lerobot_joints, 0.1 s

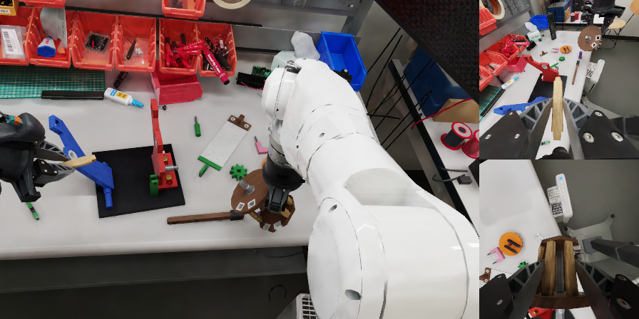R joints 73 -94 -89 -95 -87 -18 -64, 410 -207 180, 3 -14 -99, -96 26 -6, 46. L joints 74 47 -79 -119 -97 14 -46, 386 178 253, 40 -58 -71, -87 -47 -10, 14. Camera -15 -8 858, 60 -15 -79, 0 -98 18
{"right_j1.pos": 73.1, "right_j2.pos": -94.1, "right_j3.pos": -88.9, "right_j4.pos": -95.3, "right_j5.pos": -87.2, "right_j6.pos": -18.2, "right_j7.pos": -63.9, "right_grip.pos": 55, "left_j1.pos": 73.6, "left_j2.pos": 46.6, "left_j3.pos": -78.7, "left_j4.pos": -119.1, "left_j5.pos": -97.1, "left_j6.pos": 13.7, "left_j7.pos": -46.4, "left_grip.pos": 17}

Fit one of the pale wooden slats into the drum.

{"right_j1.pos": 74.0, "right_j2.pos": -91.1, "right_j3.pos": -87.8, "right_j4.pos": -94.8, "right_j5.pos": -82.6, "right_j6.pos": -18.4, "right_j7.pos": -65.6, "right_grip.pos": 0, "left_j1.pos": 74.0, "left_j2.pos": 48.4, "left_j3.pos": -79.6, "left_j4.pos": -118.5, "left_j5.pos": -103.7, "left_j6.pos": 19.4, "left_j7.pos": -44.5, "left_grip.pos": 0}
